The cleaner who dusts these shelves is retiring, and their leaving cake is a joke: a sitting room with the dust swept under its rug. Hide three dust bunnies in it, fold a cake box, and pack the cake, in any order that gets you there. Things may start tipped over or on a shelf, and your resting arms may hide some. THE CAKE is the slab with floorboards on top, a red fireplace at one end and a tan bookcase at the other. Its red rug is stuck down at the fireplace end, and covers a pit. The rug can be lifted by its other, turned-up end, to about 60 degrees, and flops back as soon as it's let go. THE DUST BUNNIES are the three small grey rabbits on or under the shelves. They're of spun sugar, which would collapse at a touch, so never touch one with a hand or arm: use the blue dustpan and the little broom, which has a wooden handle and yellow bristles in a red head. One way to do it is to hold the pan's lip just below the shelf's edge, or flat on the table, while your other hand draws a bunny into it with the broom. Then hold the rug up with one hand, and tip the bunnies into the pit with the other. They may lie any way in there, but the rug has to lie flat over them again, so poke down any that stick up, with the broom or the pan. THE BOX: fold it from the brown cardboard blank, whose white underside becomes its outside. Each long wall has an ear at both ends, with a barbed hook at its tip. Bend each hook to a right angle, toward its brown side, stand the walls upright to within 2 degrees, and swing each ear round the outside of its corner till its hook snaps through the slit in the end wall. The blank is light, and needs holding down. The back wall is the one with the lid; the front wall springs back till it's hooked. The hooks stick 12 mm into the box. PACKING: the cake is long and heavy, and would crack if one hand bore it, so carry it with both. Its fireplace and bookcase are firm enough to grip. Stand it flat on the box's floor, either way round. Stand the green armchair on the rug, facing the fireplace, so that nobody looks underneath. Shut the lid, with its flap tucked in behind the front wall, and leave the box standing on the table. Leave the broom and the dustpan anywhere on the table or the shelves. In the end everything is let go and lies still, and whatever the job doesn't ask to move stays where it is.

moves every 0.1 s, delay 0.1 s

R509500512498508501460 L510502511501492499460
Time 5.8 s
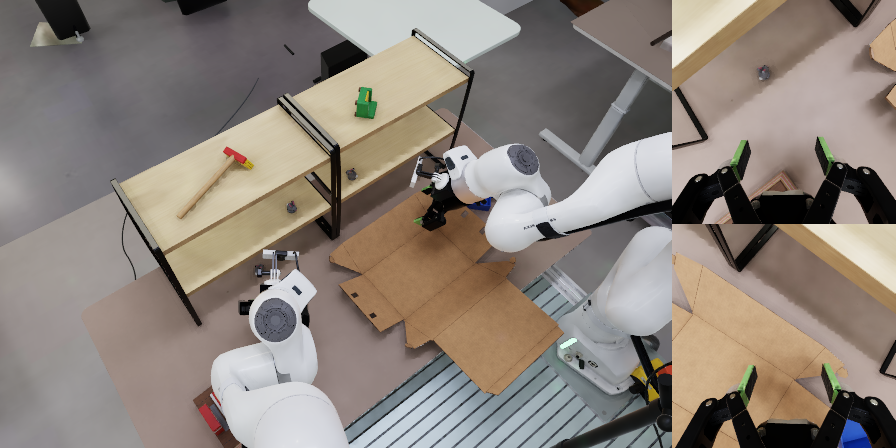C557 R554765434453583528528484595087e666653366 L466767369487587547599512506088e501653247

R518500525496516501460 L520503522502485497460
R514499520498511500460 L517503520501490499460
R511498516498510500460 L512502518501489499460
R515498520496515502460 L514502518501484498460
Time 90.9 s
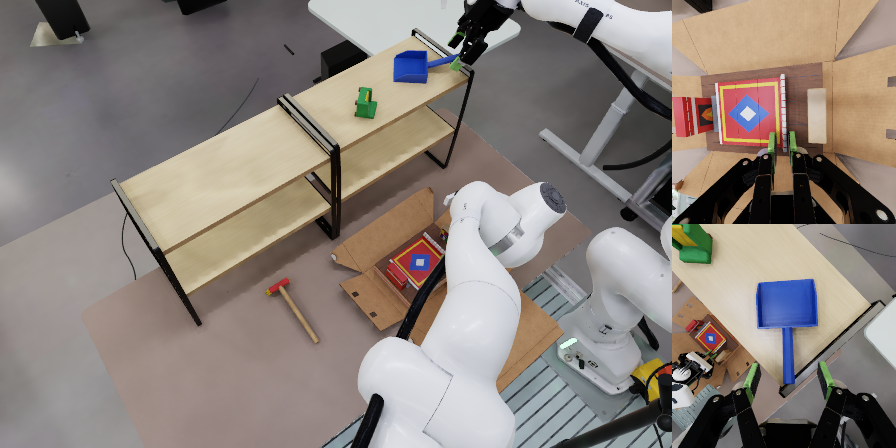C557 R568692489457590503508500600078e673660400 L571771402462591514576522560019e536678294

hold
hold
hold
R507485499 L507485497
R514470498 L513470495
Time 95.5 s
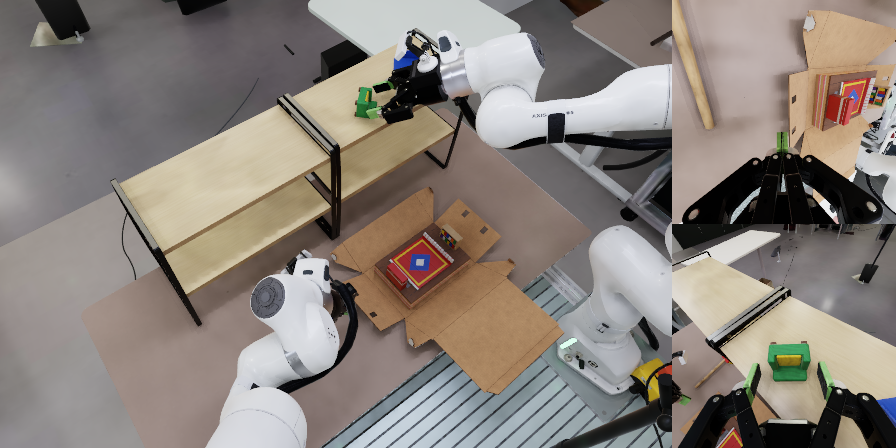C557 R518695456414548518521500598078e676659396 L508765365539587531567450555000e477657240

R491504503
R495502502
hold
hold
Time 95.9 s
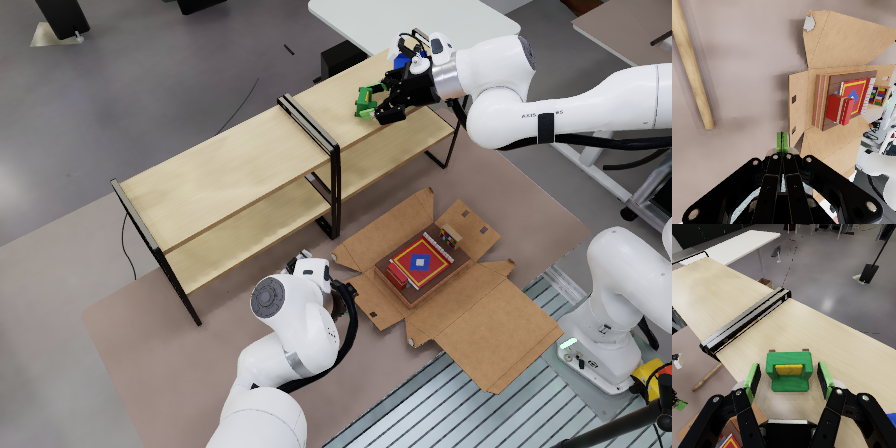C557 R516696457414548519521500598078e673658397 L508765365539587531567450555000e477657240

hold
hold
R501500500500500501460
R501500499500500501460
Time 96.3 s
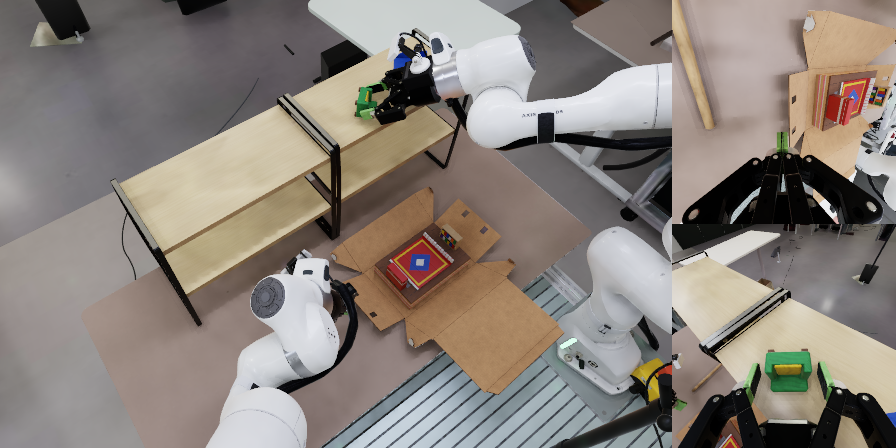C557 R516696457414547519521500598075e673659397 L508765365539587531567450555000e477657240

R500500499500500500460
R500500499500500500460
R500500500500500500460
R500500500500500500460
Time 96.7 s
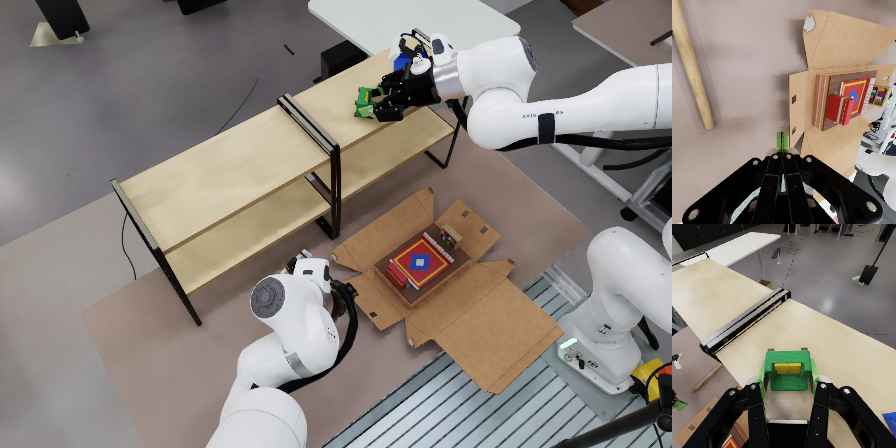C557 R516696457414547519521500598054e673659397 L508765365539587531567450555000e477657240

R500500500500500500460
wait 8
R502481497
R504463494500499499490
R519467476502496490490
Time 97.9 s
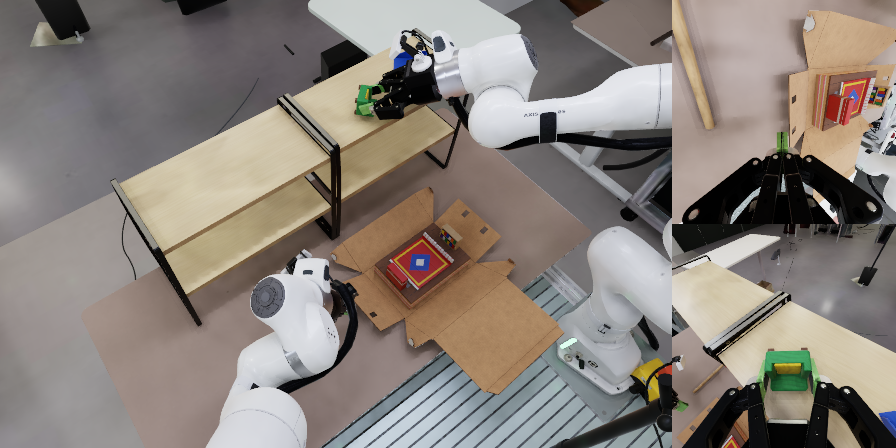C557 R516688456414547518521500598054e676658395 L508765365539587531567450555000e477657240

R532486461504493482490
R540500452505492479490
R539504453504492480490
R538512455504492478490
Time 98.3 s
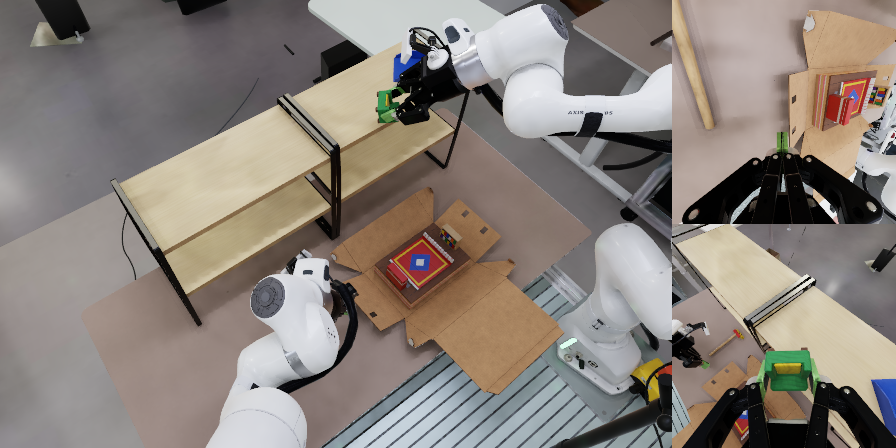C557 R531686437428568512506490599054e684658388 L508765365539587531567450555000e477657240

R535514456505491478490
R529521463506491478490
R525526469506491478490e492495489
R519534476506491477490e482492489
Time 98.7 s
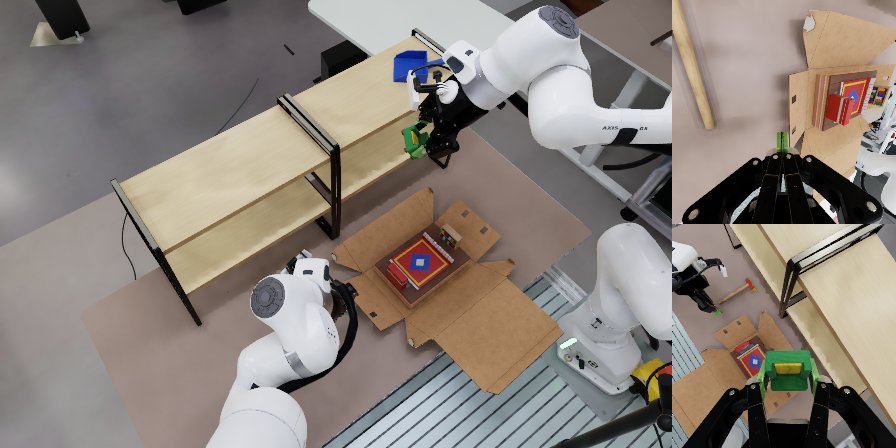C557 R544696420453588509487483598054e686657384 L508765365539587531567450555000e477657240

R514537479506491477490
R510542483505491477490
R509544485505491478490
R508545487506491478490
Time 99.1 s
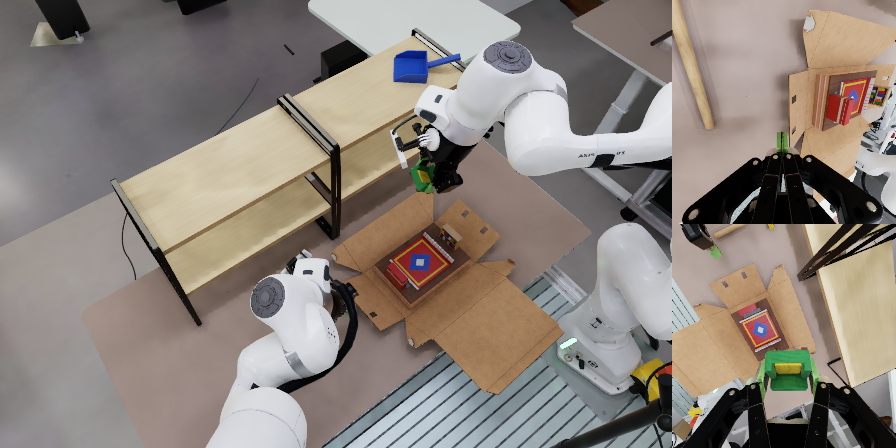C557 R550714412483598511467484593054e675655381 L508765365539587531567450555000e477657240

R507545486506491478490
R507544486506491478490
R507544487506491478490
R507546487506491478490
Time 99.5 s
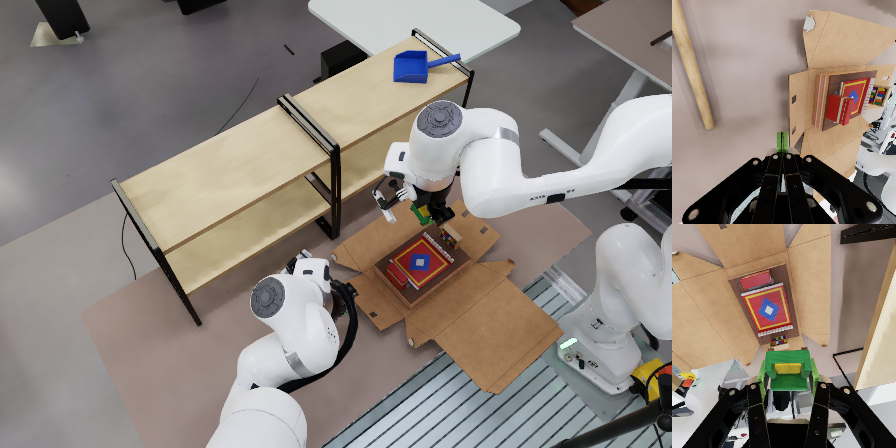C557 R553734405514597519449490585054e659654376 L508765365539587531567450555000e477657240

R507549487505491479490
R504546491504493485490
R502542495503496490490
R501534499502498496490
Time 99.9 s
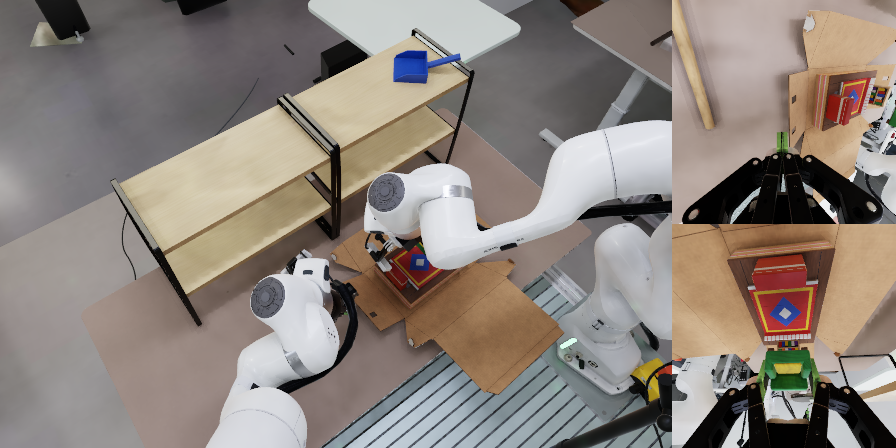C557 R556754401535590527439500579054e644655371 L508765365539587531567450555000e477657240

R500531500
R499525500
R501521501
R499517501
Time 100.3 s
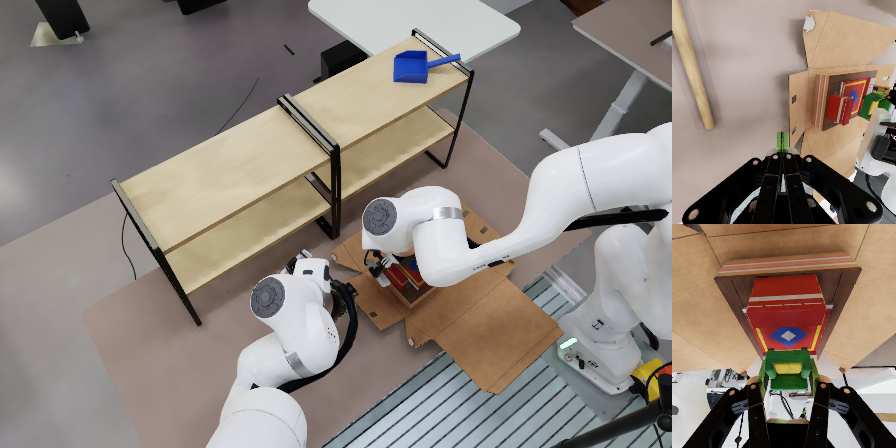C557 R556765400535589528438499579054e639657370 L508765365539587531567450555000e477657240

R499515501
R499511501
R500510501
R500505500
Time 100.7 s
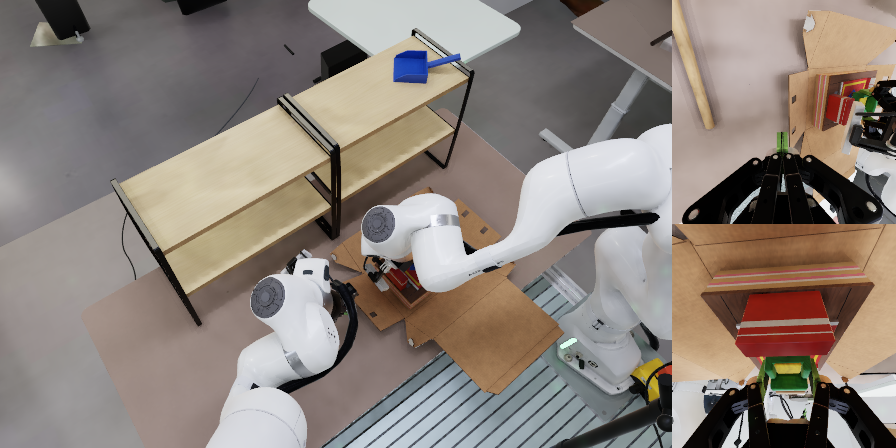C557 R556771401535589528438499579054e637657369 L508765365539587531567450555000e477657240

hold
hold
hold
R499500501500500500514
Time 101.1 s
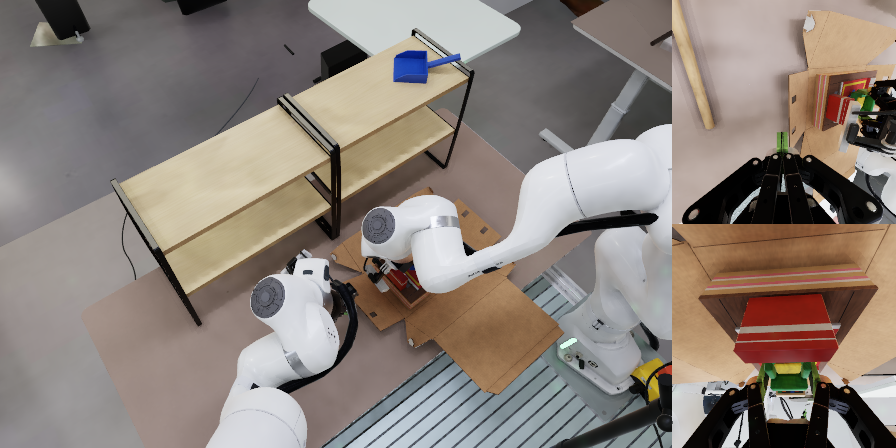C557 R556771400535589528438499579054e636657369 L508765365539587531567450555000e477657240

R499500501500500499514
R499500501500500499514
R500500500500500500508
hold
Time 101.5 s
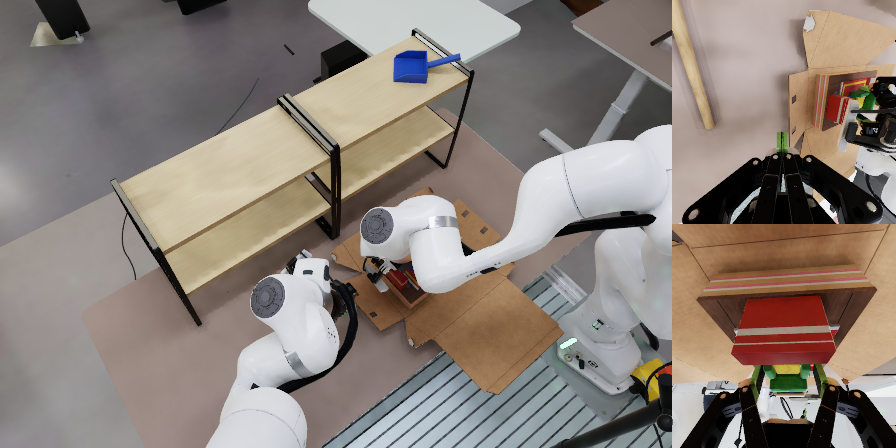C557 R556771401536589528438500579068e636658369 L508765365539587531567450555000e477657240

hold
hold
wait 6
R500486500
R500471500
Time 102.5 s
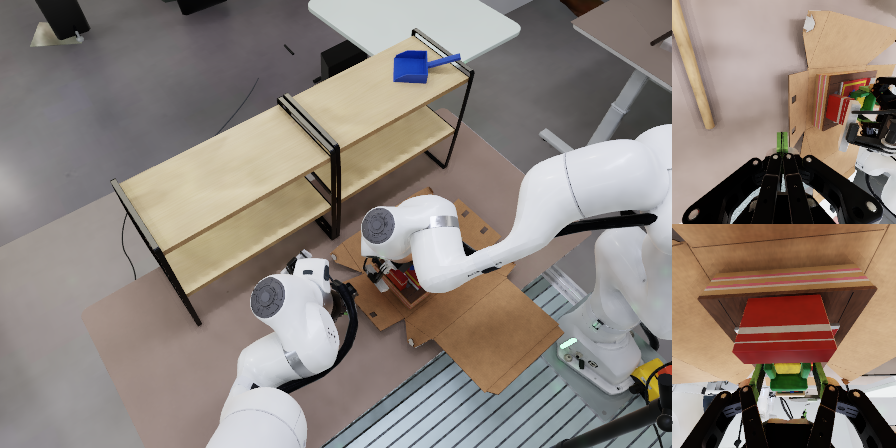C557 R556770401535589528438499579068e638657370 L508765365539587531567450555000e477657240

R507458505498507502500
R514457510496513504500
R521474516493518506500
R523489517492522507500
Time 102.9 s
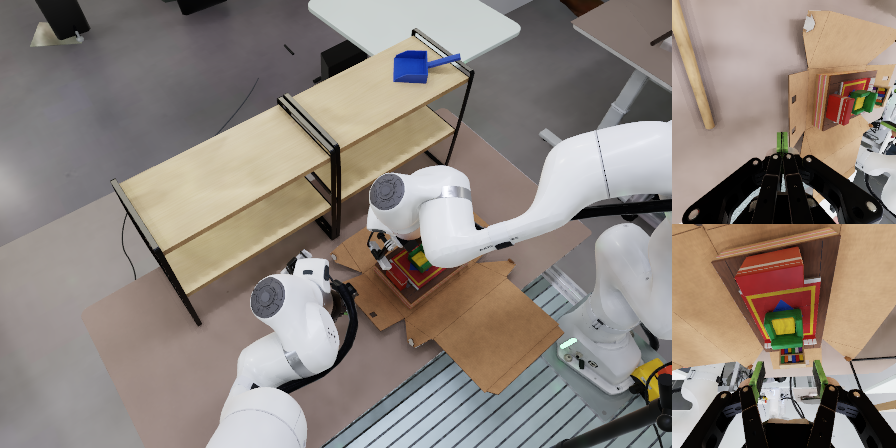C557 R561753404533593518453500588068e647655374 L508765365539587531567450555000e477657240

R524500517492523507500
R522499517492522508500
R522496516492522509500
R523497517492522509500
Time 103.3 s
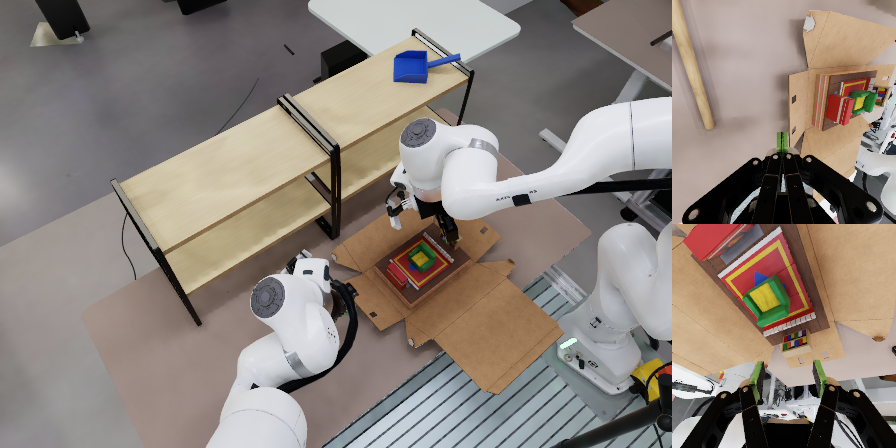C557 R570752412525597497486507599068e660654379 L508765365539587531567450555000e477657240

R523499517492522509500
R522500516493523508500
R522502517493523508500
R522505517493522509500
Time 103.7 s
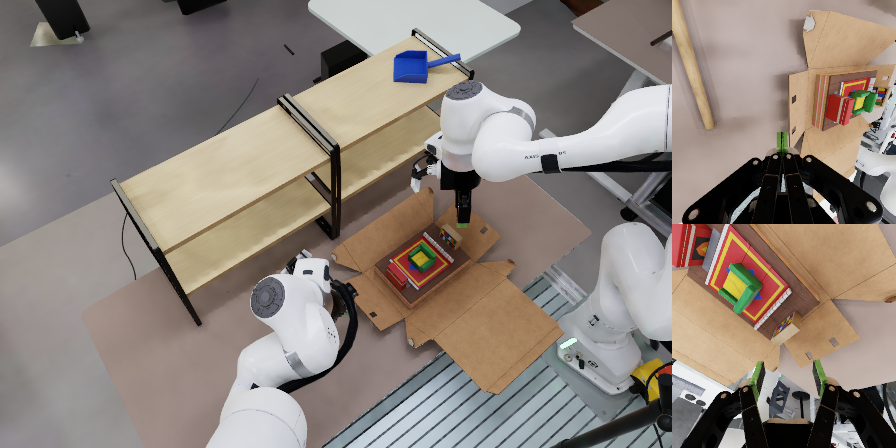C557 R580752420508598480519518597068e675655381 L508765365539587531567450555000e477657240

R522509517492522509500
R523512517492522509500e527505492
R522516518493522508500e521504490
R521519517494522508500
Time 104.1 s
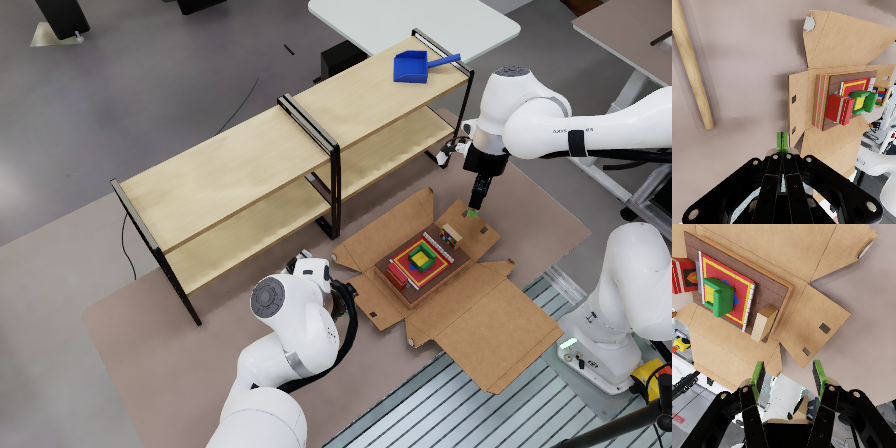C557 R590757428487595470547532582068e687657380 L508765365539587531567450555000e477657240

R518518513494519508500
R516516513495516507500
R512512511496513505500
R510511510496511504500
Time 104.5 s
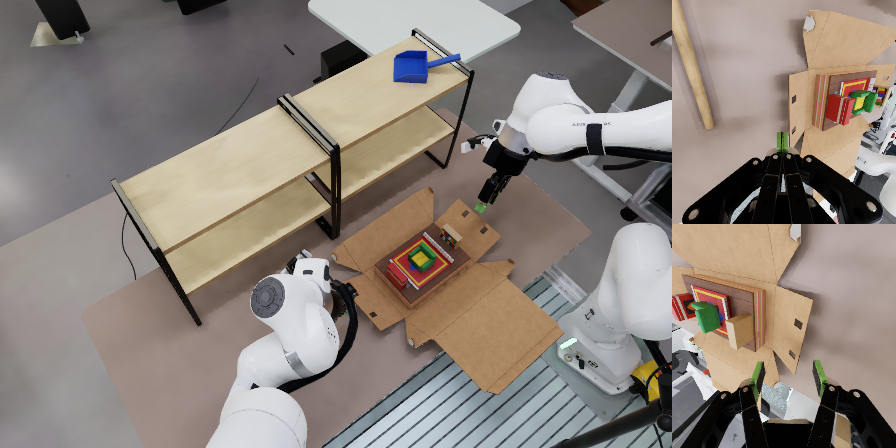C557 R597764433471590469562543565068e694659378 L508765365539587531567450555000e477657240

R508508508497509504500
R508507508497508504500
R506505505498507503500
R506505505498506502500
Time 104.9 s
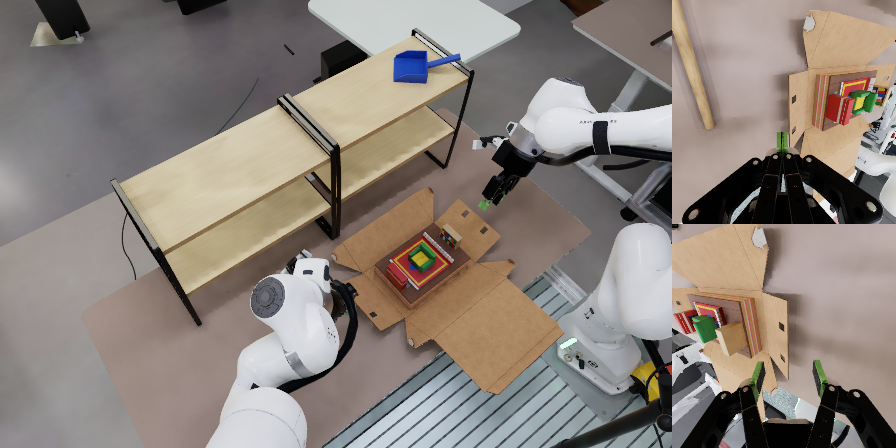C557 R600767436463587469568549555068e696660377 L508765365539587531567450555000e477657240

R502502503500503502500
hold
hold
hold
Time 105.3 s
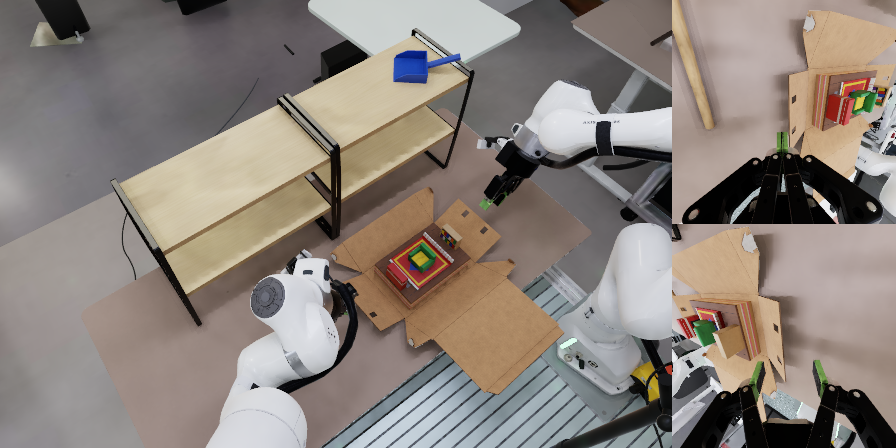C557 R601768437461587470568550553068e697660376 L508765365539587531567450555000e477657240

hold
R500510501500500500460 L501512501
R500520501499500500460 L503523502
R500528501500500500460 L505530504
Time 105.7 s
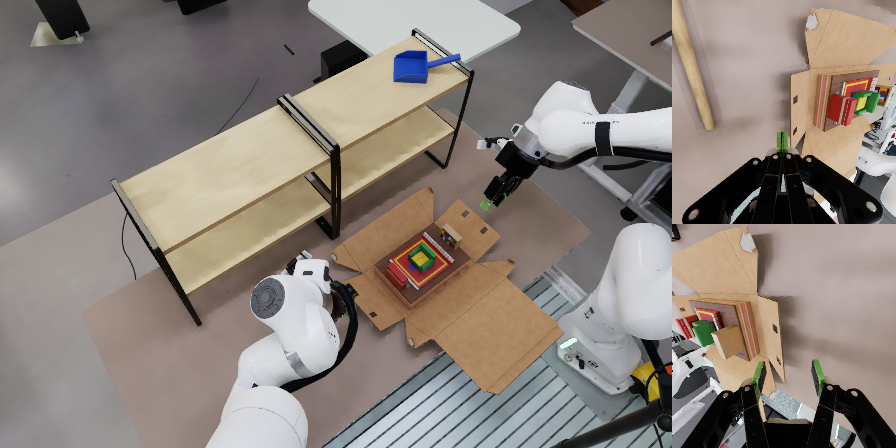C557 R601772437461587469568550553054e695660378 L509769365539587530567450555000e478657243

R498527502500500500460 L506528505
R492520496500500500460 L506525506
R487516492500500500466 L507525507
R484501489500500500476 L514512512
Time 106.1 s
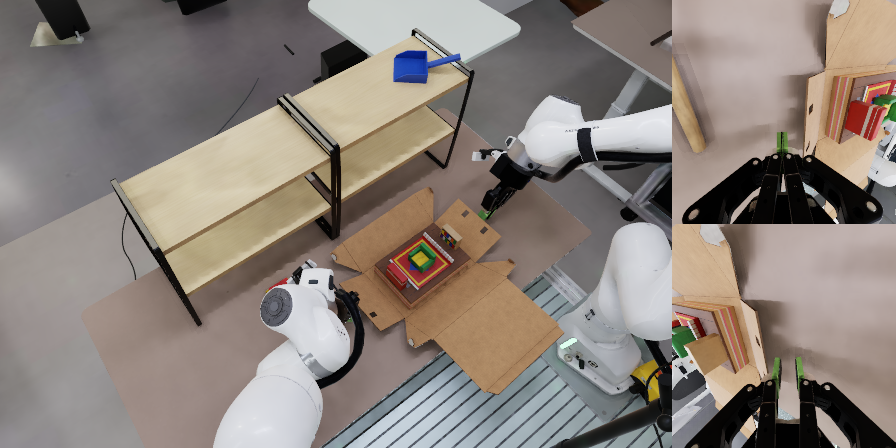C557 R598780435461587469568550553012e690658382 L511780367539587530567450555000e482656253

R487491490500500500487 L518501516
R489479492 L516485515
R489476490 L511479510
R487477489 L513473510
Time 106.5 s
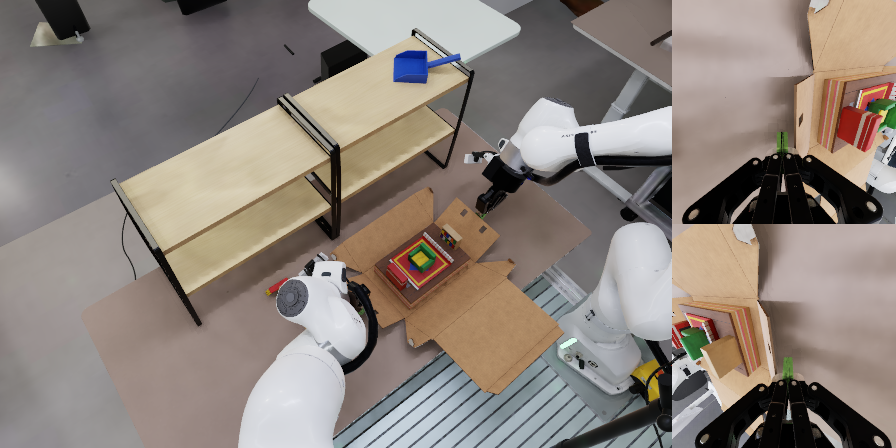C557 R593774431461587469568550553000e692658381 L518777372539587531568450555000e486655258

R486480488 L515474511
R485485488 L517482512
R487488489 L516487512
R488491490 L513491510
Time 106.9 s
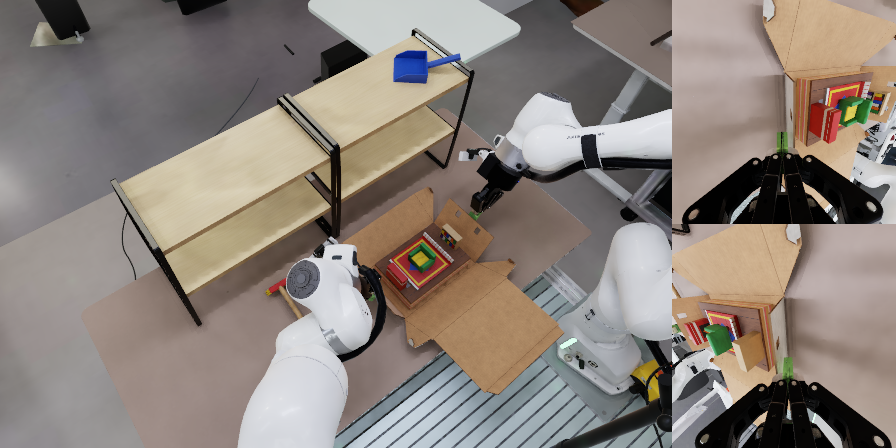C557 R587768427461587470568549554000e694659379 L524769377539587531568450554000e487655257

R492494493 L508494506
R493496494 L507495505
R493496494 L508496506
R491496493 L510495508
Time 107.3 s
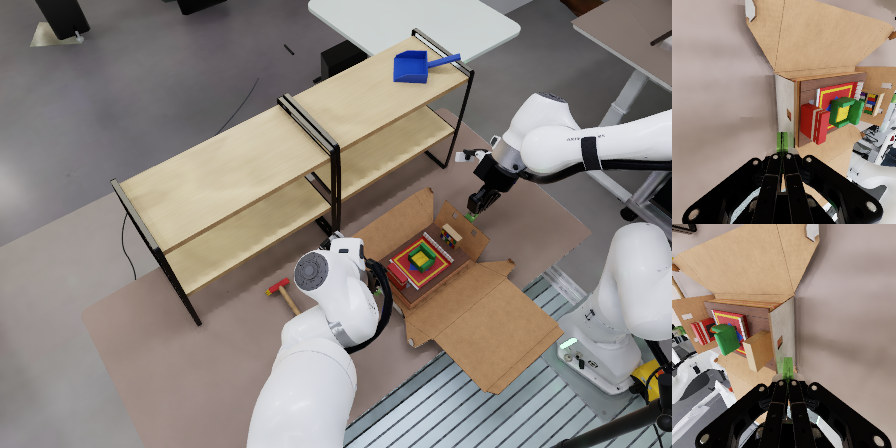C557 R585767425461587469568549554000e694659378 L526767379539587531568450554000e489655258

R492497494 L508497507
R493497495 L507497505
R493497495 L507497505
R492497495 L508496506
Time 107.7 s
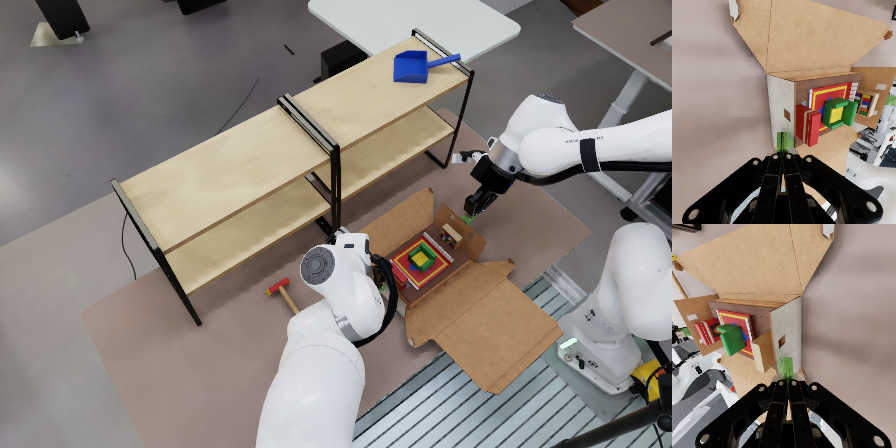C557 R583766423461587469568549554000e694659379 L529767381539587531568450554000e491655260

R494498496 L506496505
R496498497 L504497503
R498499499 L502498501
R498499499 L502499501
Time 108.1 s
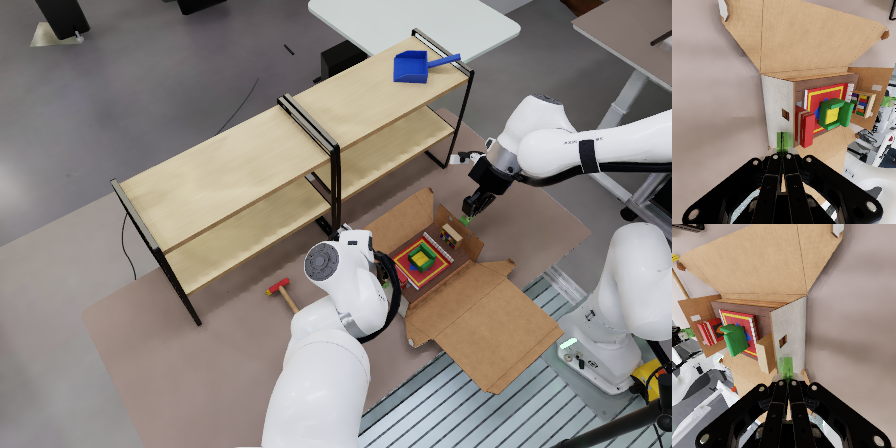C557 R582765422461587469568550553000e693659379 L530766382539587531567450555000e492655260

R498499499 L502499501
R498499499 L502499501
R498499499 L501499501
R498499499 L501499501
L501499501
L501499501
L501499501
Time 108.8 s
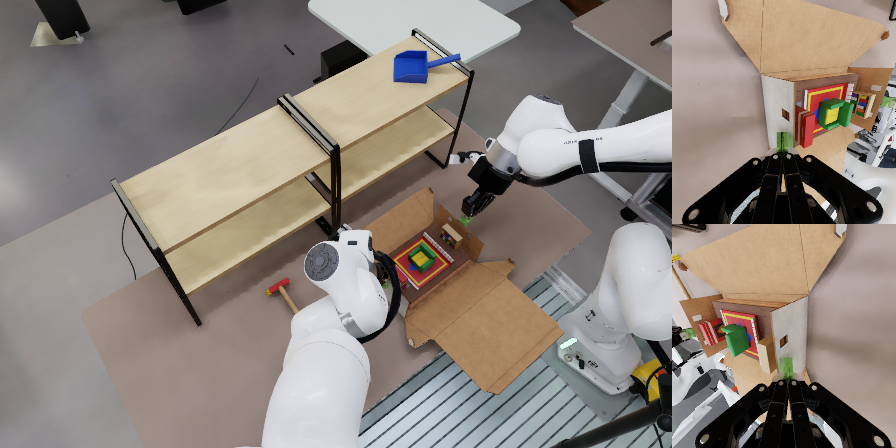C557 R581765422461587469568550553000e693659379 L530766382539587531567450555000e492655260

L501499500
hold
hold
hold
R508491513501499500540 L496498491
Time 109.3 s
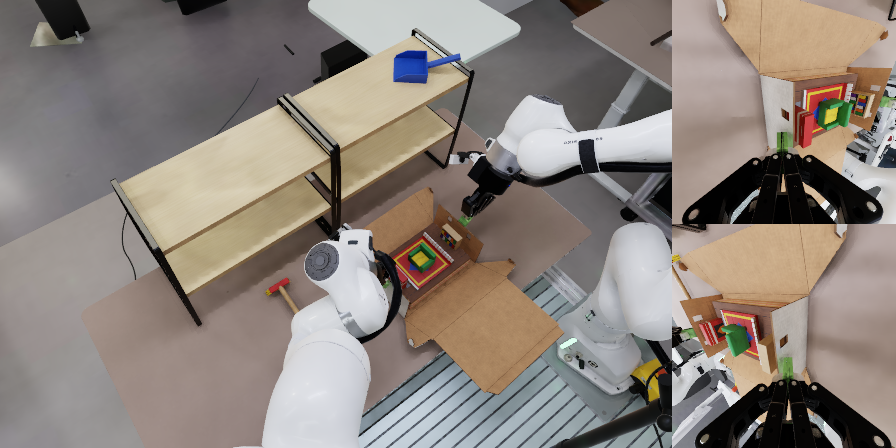C557 R581765422461587469568550553000e694659379 L530766382539587531567450555000e490655259

R515482525503497499540 L491496482
R509481529509488497540 L493495472499500501500
R494486523514480495535 L499496469498500503500
R480493518516479494525 L511499471497500505500
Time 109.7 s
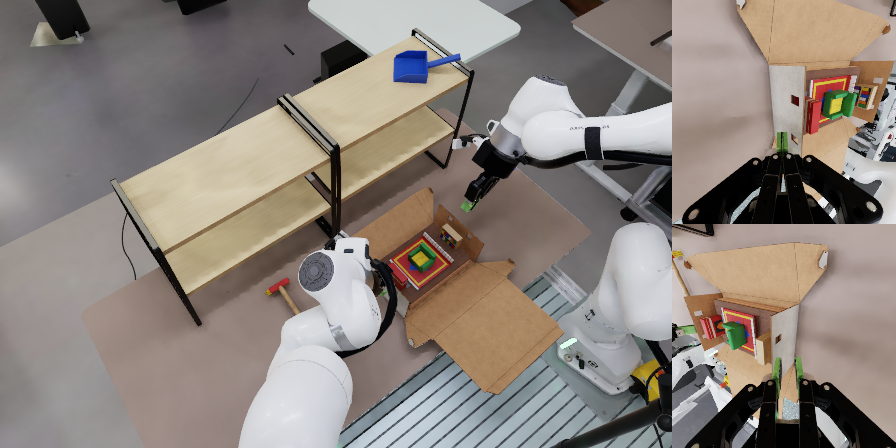C557 R582758431467591474559541570032e690658379 L529764373539587530568451555000e485655252

R480494518515479494516 L514500473496500505500
R484493518515479495506 L515500473496500505500
R483493516515479495500 L514499473496500505500
R479497514515479495500 L514499473496500505500
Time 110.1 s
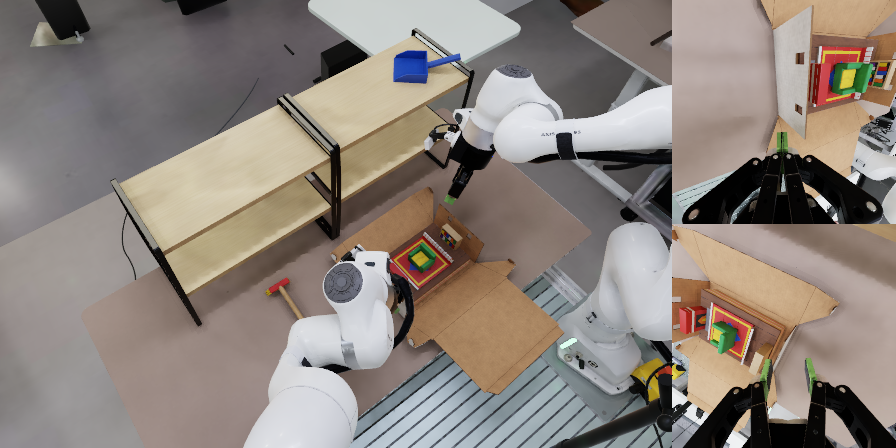C557 R572755437480597488534518592048e678655381 L537763362533591525571459557000e484655245

R478499513514479496500 L514499473496500505500
R476502509513478496500 L514500473496499506500
R475504506511477496500 L514501474496499506500
R471510500510476496500 L515505476496499505500
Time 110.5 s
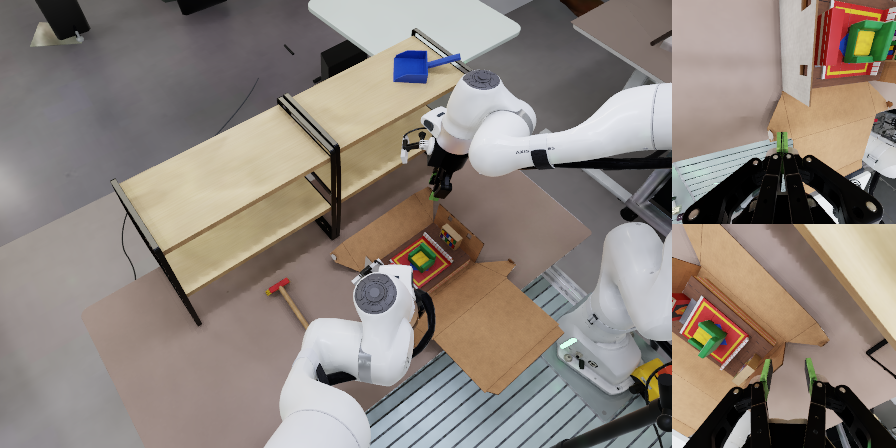C557 R560755439487599501501499600048e665654381 L544763351526594520574467559000e485655240

R469514497508476496500 L516509478495498504500
R468518493507475496500 L516515481494497504500
R467517493506475496500 L517518485493497504500
R469517493506477497500 L516520489494497503500
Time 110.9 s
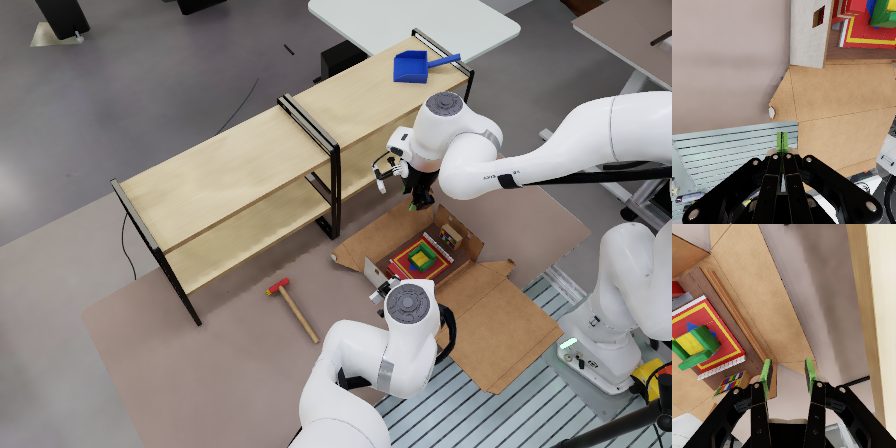C557 R545762435490599507462489592048e650655380 L552768343521597512573476564000e488655241

R471516494505479497500 L515518491494497503500
R480519497504485498500 L510515496496498502500
R486521500503489498500 L507513502497498501500
R495522503502494499500 L501510506
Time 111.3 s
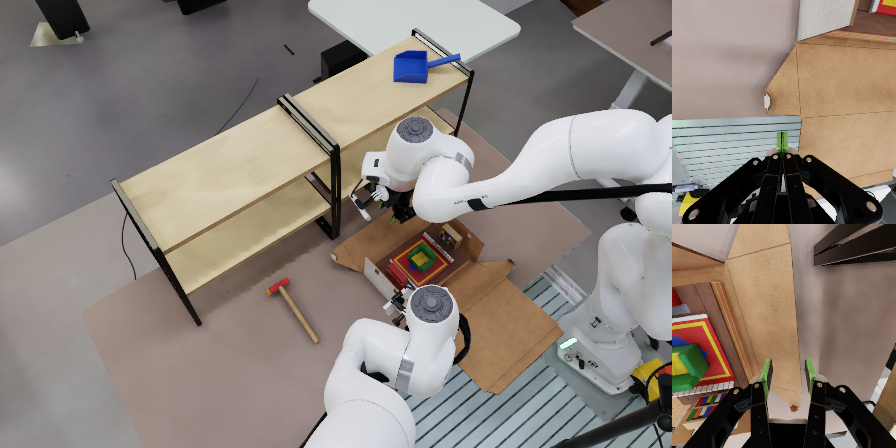C557 R535770431491599511440486579048e638657377 L557775341518598507571482568000e493654247

R499520505 L498508507
R502516506 L498505507
R503514505 L498505506
R503512504 L498505504
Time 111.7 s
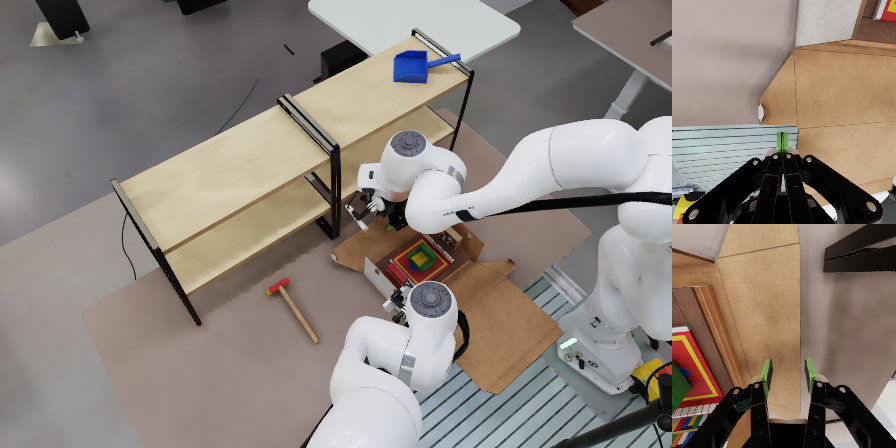C557 R534777431491599511440486578048e633659376 L557777344518598507571482568000e496653250

R503511505 L498504504
R503506506 L498502502
R503502505 L499502501
R503499504 L498502500
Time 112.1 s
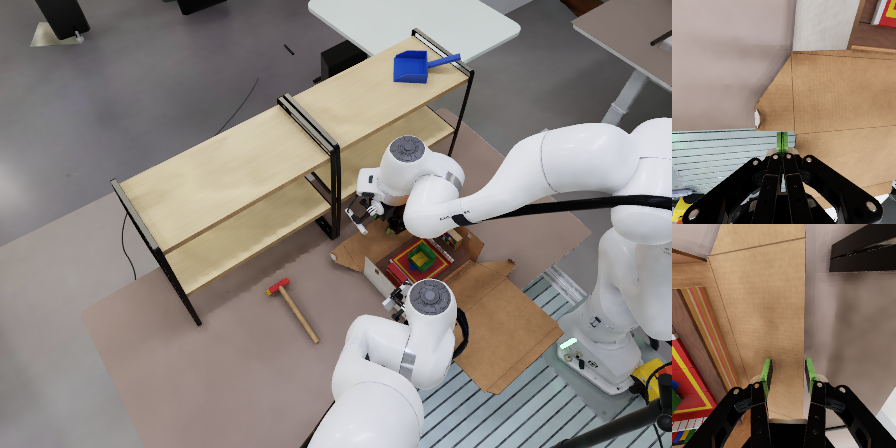C557 R534780431491599511440485578048e631660375 L557777345518598507571482568000e497654251

R503499504 L498502500
R503500503 L498501500
R503500502 L498501500
R503500503 L498501500
R503500503 L498502500
R503500503 L498502500
R503500503 L499501499
R503500503
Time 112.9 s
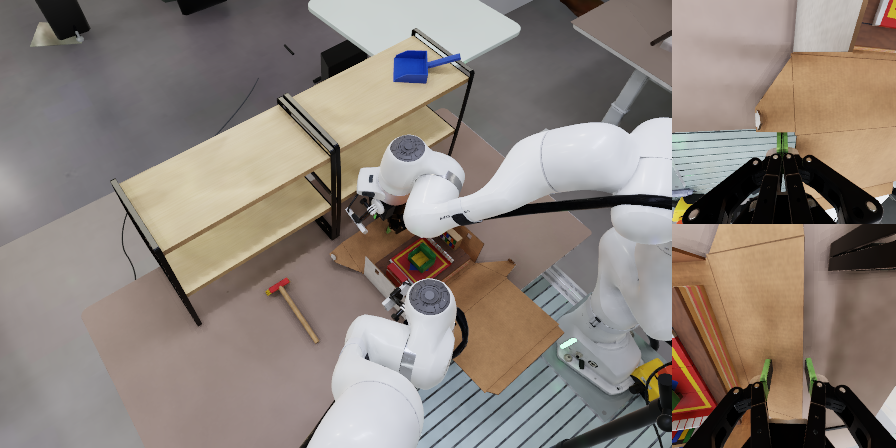C557 R534780432491599511440485578048e631660376 L557778345518598507571482568000e497654252

R502500502
hold
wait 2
R502501498
R503502495500499500500
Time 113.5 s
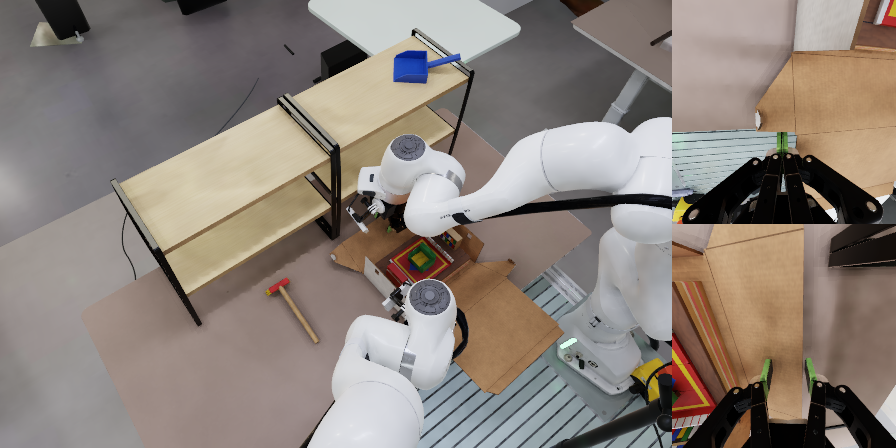C557 R535780432491599511439486578048e632659376 L557778345518598506571482568000e497654252

R504494492
R505486492500501500500
R505480485497506500500
R505480480495508500500
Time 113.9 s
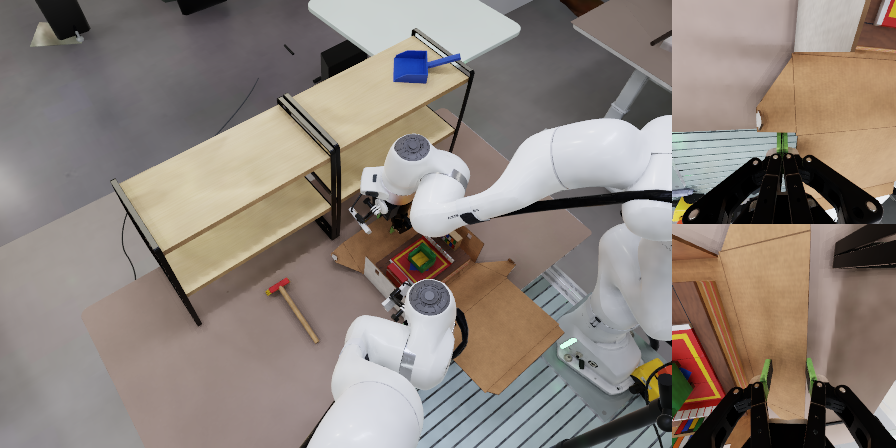C557 R536775429491599511442486580048e636658376 L557778345518598507571482568000e497654251

R499485476492511501500
R494489474490514501500
R489493474491515502500
R488494472492516502500
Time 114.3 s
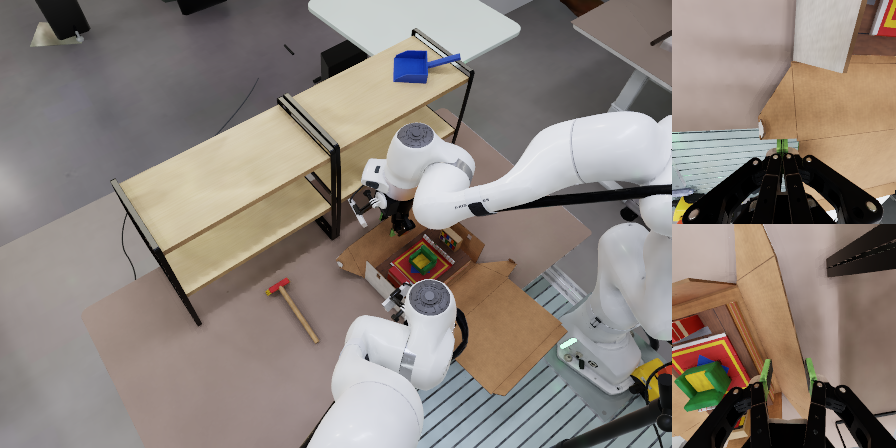C557 R535768421490599501459495591048e641656376 L557778344518598506571483568000e497654251

R488496471494517504500
R489494478496517504500
R492494480498517505500
R492495478499518504500
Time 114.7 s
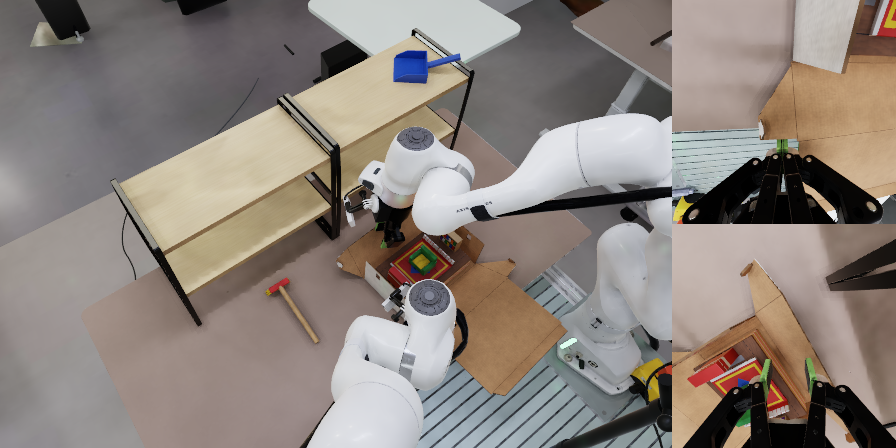C557 R530766410484599498484500599048e643656376 L557778345518598506571483568000e497654251

R494497477500518504500 L498500505
R497498478500518503500 L496500508
R499500488500510502500 L493495512501501498500
R500501497 L492489513502501496500
